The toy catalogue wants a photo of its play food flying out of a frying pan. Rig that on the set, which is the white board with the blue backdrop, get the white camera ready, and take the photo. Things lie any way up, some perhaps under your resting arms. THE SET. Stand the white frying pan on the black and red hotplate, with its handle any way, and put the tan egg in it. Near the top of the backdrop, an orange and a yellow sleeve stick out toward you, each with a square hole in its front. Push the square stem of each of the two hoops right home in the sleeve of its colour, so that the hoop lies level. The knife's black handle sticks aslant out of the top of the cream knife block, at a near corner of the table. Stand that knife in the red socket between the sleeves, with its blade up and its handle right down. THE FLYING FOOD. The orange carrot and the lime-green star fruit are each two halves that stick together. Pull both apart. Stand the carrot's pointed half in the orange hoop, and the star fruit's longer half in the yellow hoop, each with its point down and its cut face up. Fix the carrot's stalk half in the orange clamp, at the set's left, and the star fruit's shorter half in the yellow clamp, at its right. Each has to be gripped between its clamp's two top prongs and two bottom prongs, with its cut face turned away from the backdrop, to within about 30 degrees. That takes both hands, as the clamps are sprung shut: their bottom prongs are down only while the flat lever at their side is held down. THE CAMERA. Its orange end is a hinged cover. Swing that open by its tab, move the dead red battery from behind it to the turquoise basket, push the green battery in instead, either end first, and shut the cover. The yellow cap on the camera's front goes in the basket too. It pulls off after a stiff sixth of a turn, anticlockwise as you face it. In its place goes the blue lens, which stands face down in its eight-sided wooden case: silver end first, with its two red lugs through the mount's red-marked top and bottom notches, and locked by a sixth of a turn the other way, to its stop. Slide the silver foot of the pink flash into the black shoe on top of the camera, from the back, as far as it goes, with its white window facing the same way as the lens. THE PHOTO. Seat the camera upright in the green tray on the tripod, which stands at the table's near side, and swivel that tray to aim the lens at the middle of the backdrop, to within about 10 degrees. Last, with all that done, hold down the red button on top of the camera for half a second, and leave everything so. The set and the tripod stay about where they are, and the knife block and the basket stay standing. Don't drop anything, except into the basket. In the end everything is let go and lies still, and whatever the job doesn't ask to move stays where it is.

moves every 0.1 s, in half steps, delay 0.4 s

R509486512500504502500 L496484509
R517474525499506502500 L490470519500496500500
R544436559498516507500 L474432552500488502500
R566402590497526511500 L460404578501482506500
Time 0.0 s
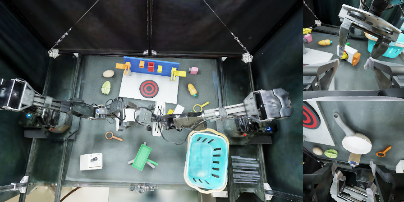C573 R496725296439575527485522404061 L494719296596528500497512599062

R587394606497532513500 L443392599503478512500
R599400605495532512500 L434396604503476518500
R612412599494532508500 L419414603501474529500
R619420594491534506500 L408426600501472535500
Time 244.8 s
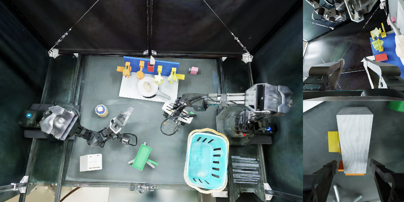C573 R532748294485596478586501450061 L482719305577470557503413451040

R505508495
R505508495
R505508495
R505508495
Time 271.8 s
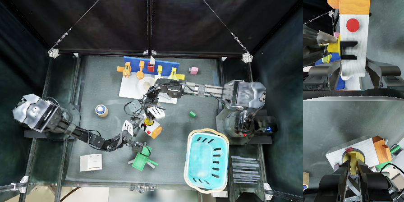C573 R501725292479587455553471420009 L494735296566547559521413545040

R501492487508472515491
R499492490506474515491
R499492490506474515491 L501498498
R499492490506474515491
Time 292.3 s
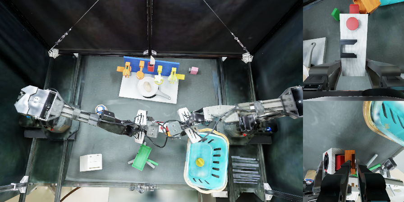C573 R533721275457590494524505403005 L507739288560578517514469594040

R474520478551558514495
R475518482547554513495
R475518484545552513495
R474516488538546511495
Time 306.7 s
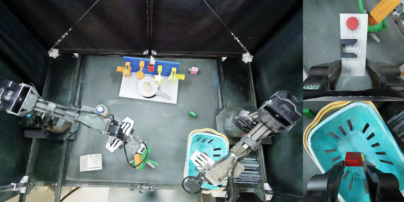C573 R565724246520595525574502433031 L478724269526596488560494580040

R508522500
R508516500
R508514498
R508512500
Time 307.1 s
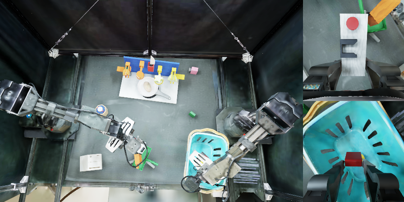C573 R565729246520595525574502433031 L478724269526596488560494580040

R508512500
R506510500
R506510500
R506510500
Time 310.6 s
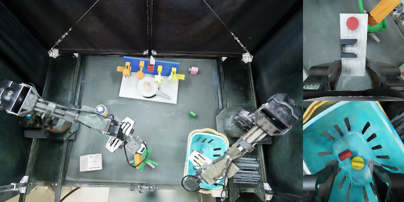C573 R567728247524594526575500433054 L478724269526596488560494580040

R460478636464502544500
R464518641477502539500
R468544640488502532500
R480564623496502517500
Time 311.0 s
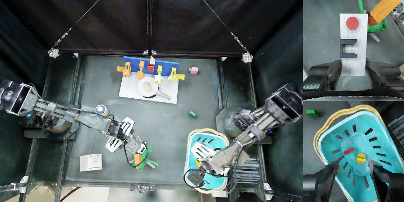C573 R563713258511599511576499435054 L478724269526596488560494580040

R486572609500502508500
R496574588502502500500
R501572576501502496500
R508566562500502492500
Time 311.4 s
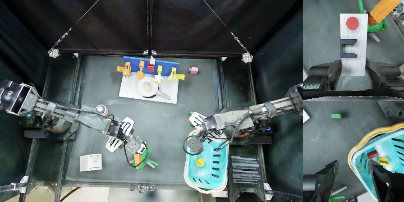C573 R557719283492600501576507435054 L478724269526596488560494580040

R511560553498502490500
R511550536498502490500
R511544528498504490500
R508532516498502492500
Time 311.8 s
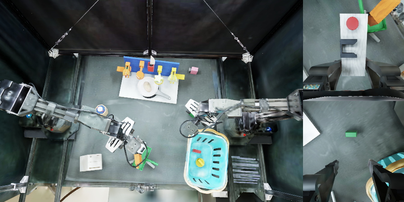C573 R558731298493600502576507436054 L478724269526596488560494580040

R505522511
R503512505
R502506501
R502504500
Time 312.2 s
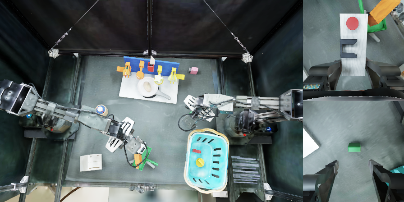C573 R559738304498600501576502435054 L478724269526596488560494580040

hold
hold
hold
hold
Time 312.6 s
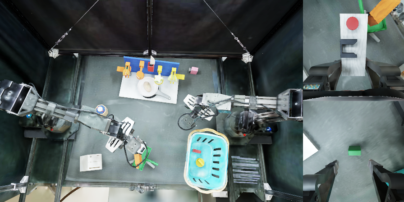C573 R560740305499600501576501435054 L478724269526596488560494580040

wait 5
R500506500
R500512500
R498520499
R500526500
R500530500
R500532500
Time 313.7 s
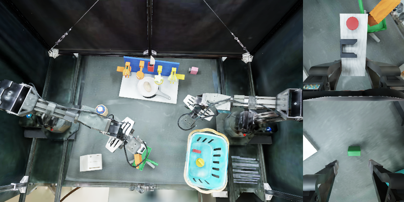C573 R560741304499600501576501435054 L478724269526596488560494580040

R498532500
R500532500
R500528500
R500524500
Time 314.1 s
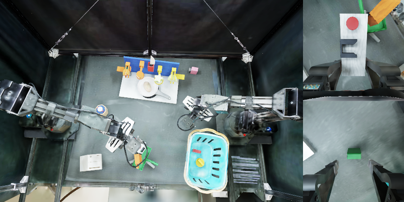C573 R560746304499600501576501435054 L478724269526596488560494580040

R500518500
R500512500
R500506500
hold
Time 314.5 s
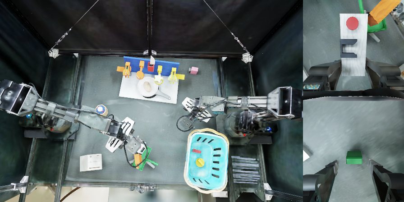C573 R560751304499600501576501435054 L478724269526596488560494580040

hold
hold
hold
hold
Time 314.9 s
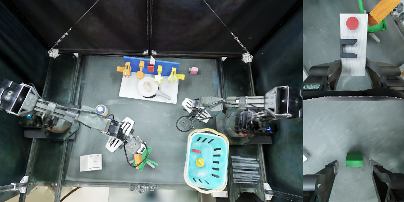C573 R560753304499600501576501435054 L478724269526596488560494580040

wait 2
R500500500500500500460
R500500500498500500460
R500500500498500500460
R498500500500500500469
R498500500500502500469
R500500500500500500469
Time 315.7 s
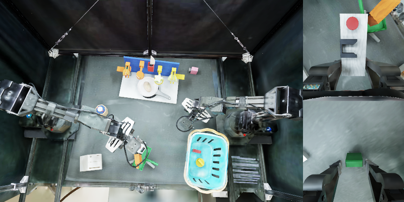C573 R560753304499600501576501435032 L478724269526596488560494580040

R500490500
R498480500
R498454500
R492426502
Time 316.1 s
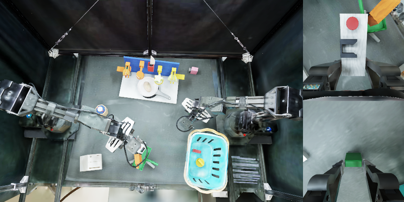C573 R560753304499600501576501435032 L478724269526596488560494580040

R502420532514488505490
R512424565527474508490
R518434588540458502490
R521438598549450498490
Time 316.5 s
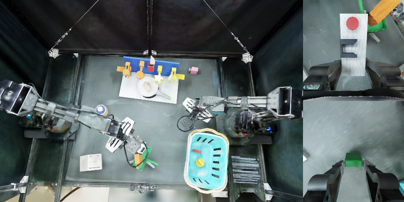C573 R561747304501600500576499435032 L478724269526596488560494580040

R517442591551444491490
R513444583550444485490
R506448573548442479490
R498448565547442476490
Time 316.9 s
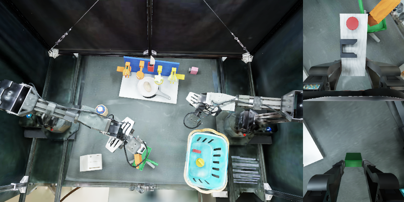C573 R564736316498598520589511455032 L478724269526596488560494580040

R485446553545440474490
R476446545545442472490
R465448534544442470490
R455448526545440468490
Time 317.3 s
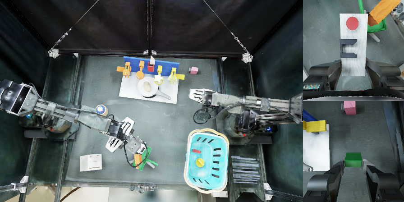C573 R566727330496588547599508493031 L478724269526596488560494580040

R442450515544440468490
R434454507543442466490
R422454493544442468490
R413452483545440468490
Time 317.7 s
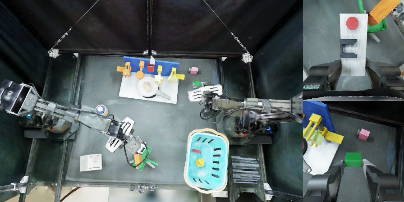C573 R561719336490574566595487528031 L478724269526596488560494580040

R407454468545440468490
R403458459546440470490
R401462443546440472490
R398466431546440472490
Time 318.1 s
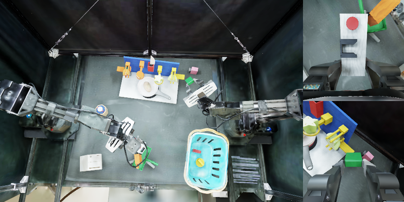C573 R550713335478560577575459553031 L478724269526596488560494580040

R398472415547440474490
R399474404547440476490
R409480393546442478490
R416484389545444480490
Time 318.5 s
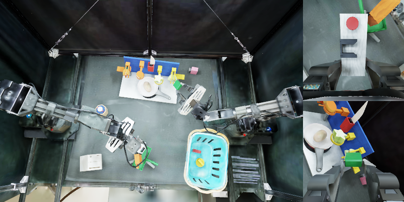C573 R534709326459545579543433560031 L478724269526596488560494580040

R425488383544448485490
R432492377542450485490
R443492380538454488490 L497502513498494500490
R452496386535456491490 L495500528494486500490
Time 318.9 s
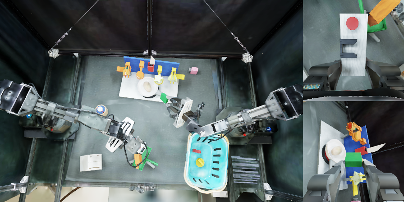C573 R519708308439534571511414550031 L478724269526596488560494580040

R464498400532462494490 L491502546492478500490
R472500408526468497490 L488504559490474501490
R480498421522474498490 L489504554490476501490
R482496428520476499490 L491504546492478500490
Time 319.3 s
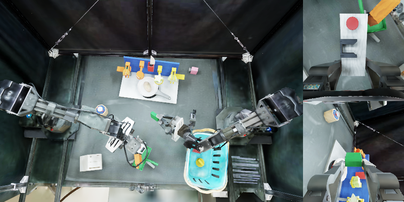C573 R509710288423527558490405530031 L478724270526596487559495581040

R486494444516482500490 L491504531494484501490
R486490452513484501490 L493504522496490501490
R489490466511488501490 L495504512496494501490
R490486476509492502490 L496504509
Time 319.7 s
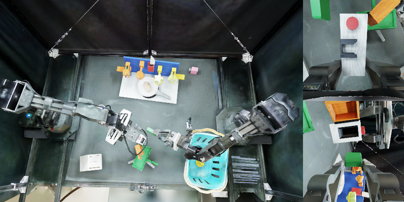C573 R506714274415523547482403516031 L476724279528595486548499588040

R492484484505496503490 L497504505
R493482487503496503490 L498504507
R494484491 L498502509
R494484493 L498504507
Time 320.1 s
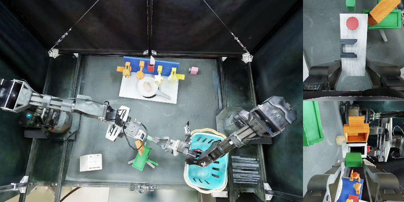C573 R505715268412523543480403510031 L476724280529595485544501590040

R495482495503498503490 L498504507
R494480493503498505490 L498504507
R495482495 L498504507
R495482495503498505490 L498504507
